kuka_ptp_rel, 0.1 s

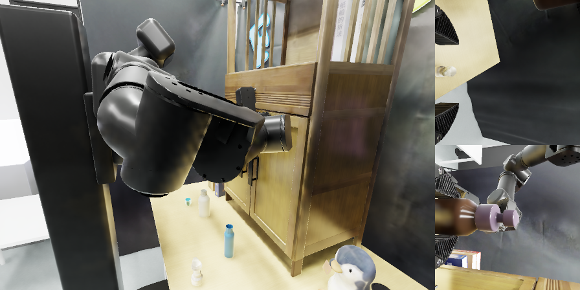R joints 19 -75 -5 -135 -57 3 51, 271 -80 479, -5 97 -22, 100 6 1, 43. L joints 2 44 -26 -130 12 17 -71, 198 -4 324, -32 -86 -40, -94 35 0, 72. Camera -26 -759 644, 37 89 -27, 92 -39 0

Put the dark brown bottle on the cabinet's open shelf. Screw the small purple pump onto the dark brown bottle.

R: PTP_REL {A1 1.10, A2 1.36, A3 -6.76, A4 -2.44, A5 -3.78, A6 5.50, A7 -1.61}
R: GRIP(0.0)
L: GRIP(71.8)
